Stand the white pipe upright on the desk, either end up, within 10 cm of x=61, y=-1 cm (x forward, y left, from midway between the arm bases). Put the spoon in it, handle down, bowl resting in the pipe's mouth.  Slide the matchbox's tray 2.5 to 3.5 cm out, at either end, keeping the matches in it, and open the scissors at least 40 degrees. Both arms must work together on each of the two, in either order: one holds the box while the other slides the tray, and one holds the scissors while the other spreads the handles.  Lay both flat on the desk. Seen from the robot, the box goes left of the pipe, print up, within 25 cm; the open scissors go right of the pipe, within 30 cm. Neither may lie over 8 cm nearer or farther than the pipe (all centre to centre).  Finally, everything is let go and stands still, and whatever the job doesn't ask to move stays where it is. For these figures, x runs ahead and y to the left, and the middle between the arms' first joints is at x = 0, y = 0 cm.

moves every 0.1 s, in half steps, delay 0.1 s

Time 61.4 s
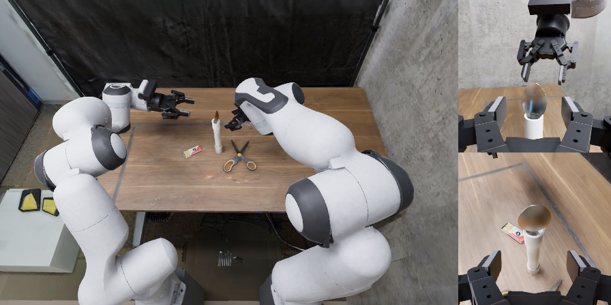C557 R493702419437572529542500591066e549606297 L456695429598506483483500402056e403637336

done
